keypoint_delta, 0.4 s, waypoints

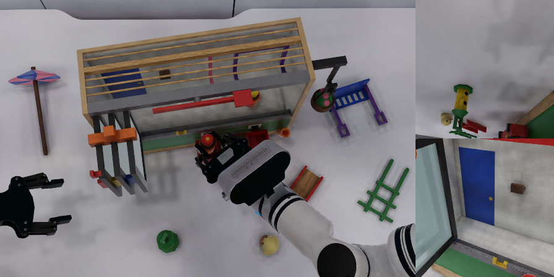R 0 765 226, -53 56 64, 77 0 63, 28. L -238 726 122, 84 50 22, -31 10 95, 54. Camera 868, 0 96 30, 100 0 0

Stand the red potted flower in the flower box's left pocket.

R500512499510500508492500493 L500500500499500504502499496
